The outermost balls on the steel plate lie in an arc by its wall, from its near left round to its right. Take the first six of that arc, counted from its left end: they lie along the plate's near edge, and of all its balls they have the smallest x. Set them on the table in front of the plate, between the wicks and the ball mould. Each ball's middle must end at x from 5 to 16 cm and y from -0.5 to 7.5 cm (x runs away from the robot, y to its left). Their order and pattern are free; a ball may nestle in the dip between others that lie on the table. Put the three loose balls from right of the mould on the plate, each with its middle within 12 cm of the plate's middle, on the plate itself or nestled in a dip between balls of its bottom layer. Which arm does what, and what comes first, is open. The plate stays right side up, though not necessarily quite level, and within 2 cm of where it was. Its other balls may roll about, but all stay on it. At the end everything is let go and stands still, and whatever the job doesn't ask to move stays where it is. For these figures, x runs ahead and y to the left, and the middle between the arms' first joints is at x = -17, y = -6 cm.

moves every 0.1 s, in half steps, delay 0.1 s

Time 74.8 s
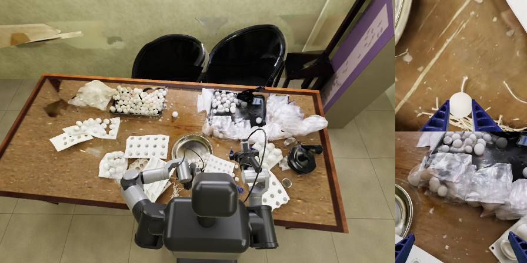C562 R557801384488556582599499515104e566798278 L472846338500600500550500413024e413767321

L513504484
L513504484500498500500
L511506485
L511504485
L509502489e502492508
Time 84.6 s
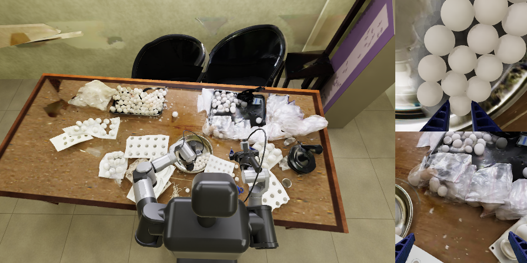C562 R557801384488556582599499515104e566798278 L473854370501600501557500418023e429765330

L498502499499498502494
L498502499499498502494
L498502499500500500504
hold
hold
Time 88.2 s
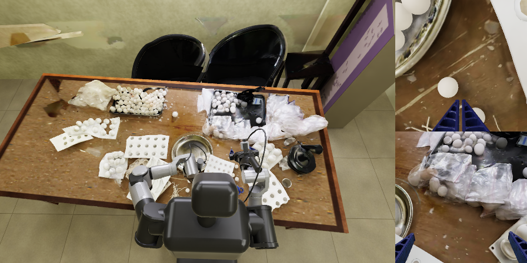C562 R557801384488556582599499515104e566798278 L481847345499600500570500429003e423768326

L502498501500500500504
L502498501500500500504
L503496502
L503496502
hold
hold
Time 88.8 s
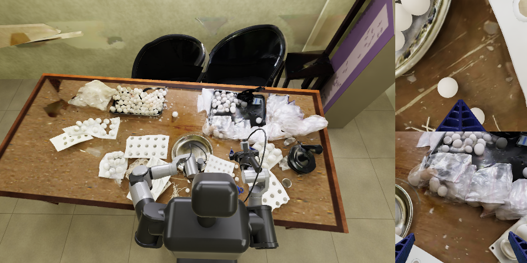C562 R557801384488556582599499515104e566798278 L481847345499600500570501429000e423768326

hold
L494502506501500498536
L488504509501500498536
L487504507500500500525
L491508504500500500506
L492512507
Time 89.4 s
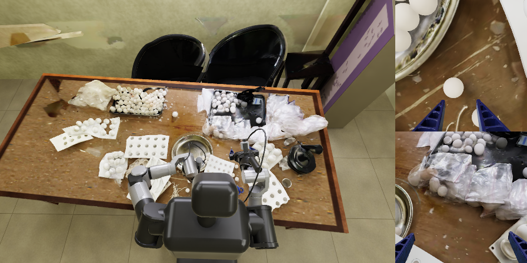C562 R557801384488556582599499515104e566798278 L479847347500600501570500428035e422767326

L489512508
L490512506
L492510502
L495510502
L497510501
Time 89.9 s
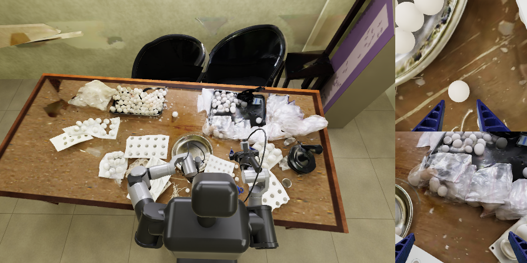C562 R557801384488556582599499515104e566798278 L478850348500600501570500429036e421768325

L497512501
L498512499
L498512499
L498512499
L498512499
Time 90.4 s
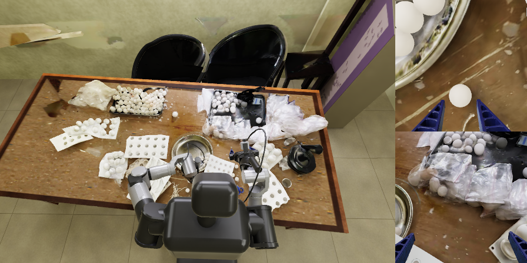C562 R557801384488556582599499515104e566798278 L478852348500600501570500429036e422768325

L498512499
L498512499
L498512499
L498512499
L498512499
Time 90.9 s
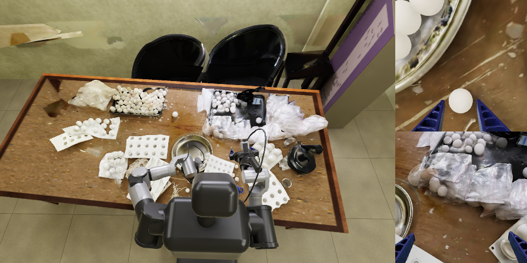C562 R557801384488556582599499515104e566798278 L478854348500600501570500429036e422769325

L498508499500502500494
L499504497500502500494
L500502500500500500488
L500502500500500500488
L498502499500500500488
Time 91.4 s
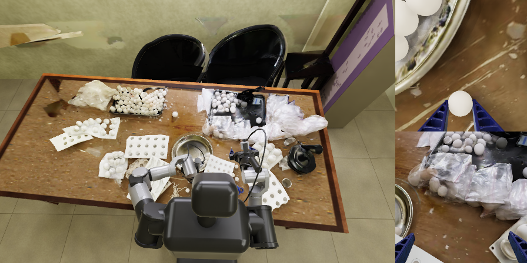C562 R557801384488556582599499515104e566798278 L478855348500600501570500428024e422770324

L498502499500500500488
L500502500500500500494
L500490500500500500494
L498478499500500500494
L500468500500500500504
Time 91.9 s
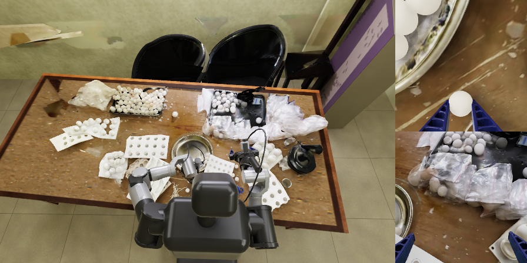C562 R557801384488556582599499515104e566798278 L477853347500600500570500428024e422769325

L502472501
L506478494500498500500
L508480486500494500500
L511478481
L511478481500496500500
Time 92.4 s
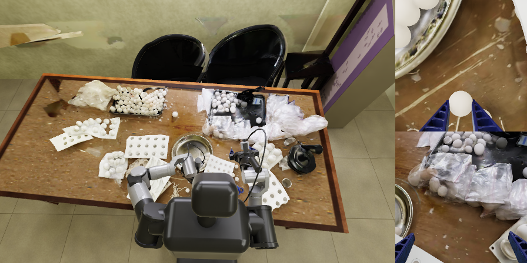C562 R557801384488556582599499515104e566798278 L479848345500600500572500430024e421768325

L509478480500494500500
L510478483501494498500
L512490479
L509504475500496500500e503494506
L510510474499494502500e505494507
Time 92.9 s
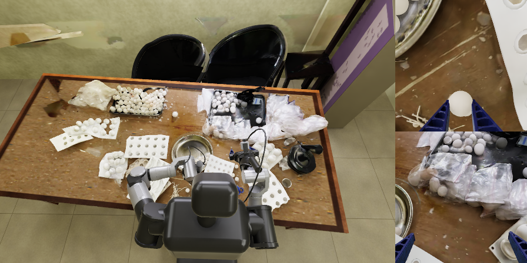C562 R557801384488556582599499515104e566798278 L481846339500600500576500435024e421768325

L509506480
L511506481500498500500
L508506482500496500500
L506506481
L507506483500498500500
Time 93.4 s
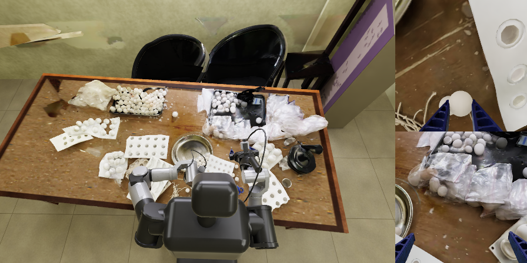C562 R557801384488556582599499515104e566798278 L484847335500600500578500437024e422768326

L504504489e503492506
L502506492e502490508
L500508500
L500510500500498500500
L500510500
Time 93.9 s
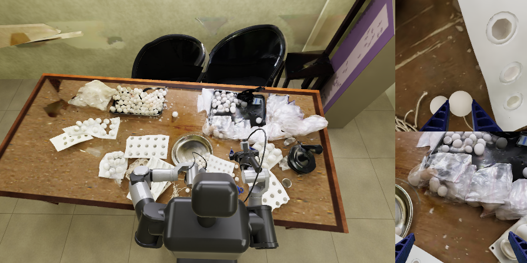C562 R557801384488556582599499515104e566798278 L484849333501600500578500438024e423768326

L501510498
L501510498
L501510498
L501510498
L502508497
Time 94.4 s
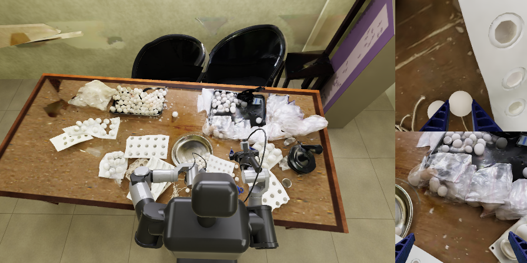C562 R557801384488556582599499515104e566798278 L484852333500600500579500438024e423769325

L501508498500498500500
L501510498
L504510497
L502510497
L502508497
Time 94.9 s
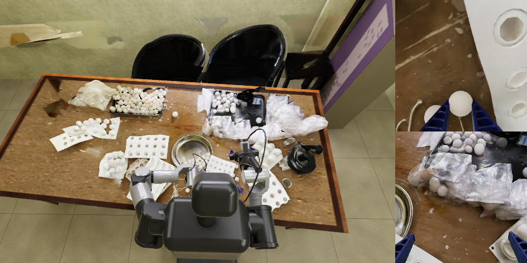C562 R557801384488556582599499515104e566798278 L484854333500600501579500439024e424770325

L502506497500500500514
L503502499500500500506
hold
hold
hold
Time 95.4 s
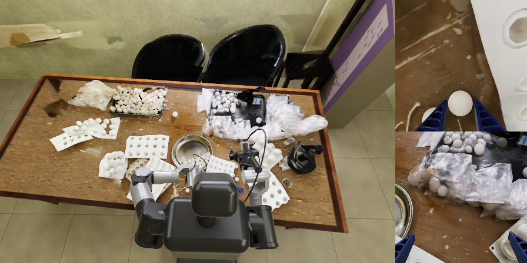C562 R557801384488556582599499515104e566798278 L485855332500600501579500439030e424771325

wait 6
L500488500
L499476502
L499470506
L499476506
L497482514
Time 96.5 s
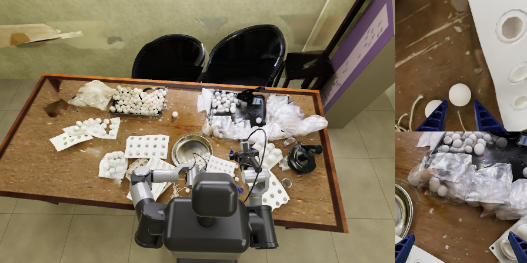C562 R557801384488556582599499515104e566798278 L485850333500600500579500439030e424769326

L496486523500496500500
L494488531
L492488530
L492488530502496501500
L494488531
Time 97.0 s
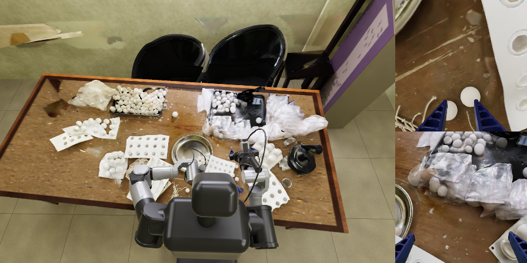C562 R557801384488556582599499515104e566798278 L484847339500600500581500441030e423767327

L494492519
L494496519500496500500
L494500524
L493500533
L494500531500496500500
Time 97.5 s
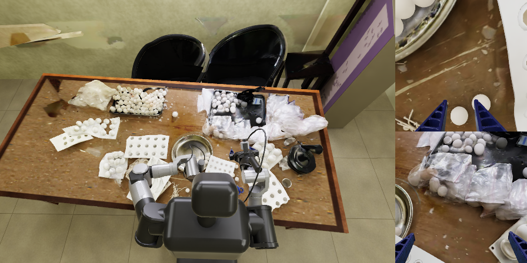C562 R557801384488556582599499515104e566798278 L483846345500600500582500443030e424765328

L496498532
L496498532500496500500
L497500530
L495500529502496501500
L495498529
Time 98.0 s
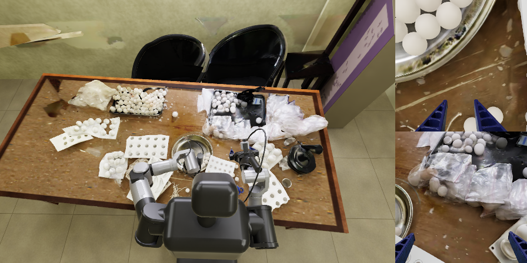C562 R557801384488556582599499515104e566798278 L482846352500600500584500446030e425764330

L497498530500498500500
L498500529
L497500526500496500500
L496500523
L497498521
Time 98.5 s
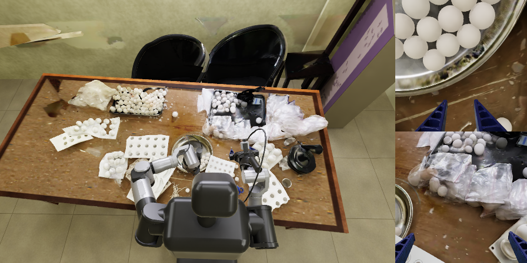C562 R557801384488556582599499515104e566798278 L481846359500600500585500448030e427763331

L496498519501498498500
L498500515
L497500514
L497500514500498500500
L499498513
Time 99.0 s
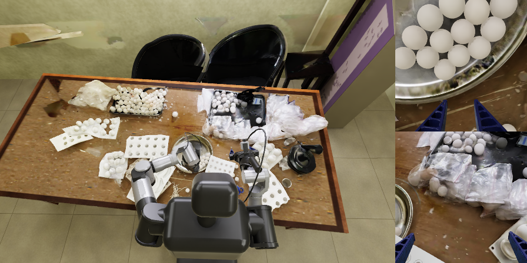C562 R557801384488556582599499515104e566798278 L480846362501600500586500449030e428762331

L498498512
L500498512
L499500511
L500500509500498500500
L499500511
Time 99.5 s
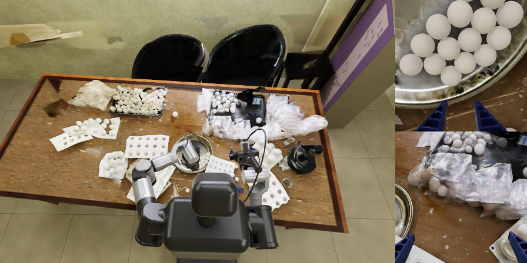C562 R557801384488556582599499515104e566798278 L480846365500600500587500450030e429762332

L499498511
L499498511
L499500511
L500500509
L499498511500498500500
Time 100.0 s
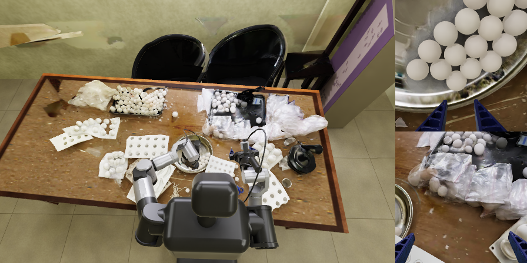C562 R557801384488556582599499515104e566798278 L479846367500600500587500451030e430761332

L500498512
L501500507
hold
hold
hold
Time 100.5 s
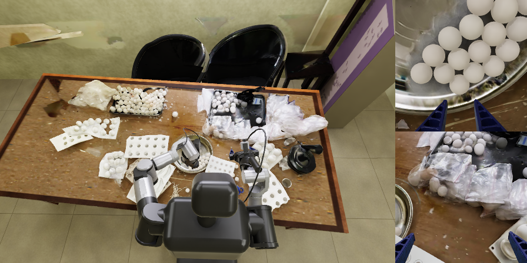C562 R557801384488556582599499515104e566798278 L479846369500600500587500451030e430761333

hold
L499506502
L497512501
L497516498
L495516497
L497514498
L497514498
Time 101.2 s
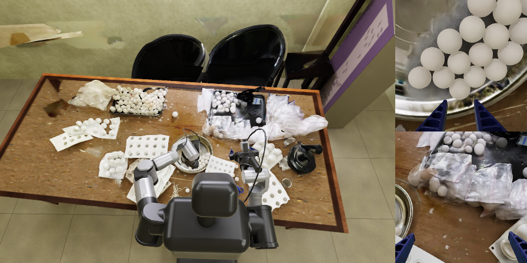C562 R557801384488556582599499515104e566798278 L479849369501600500587500451030e431762332

L498512499
L497512498
L497512498
L497512498
L498512499
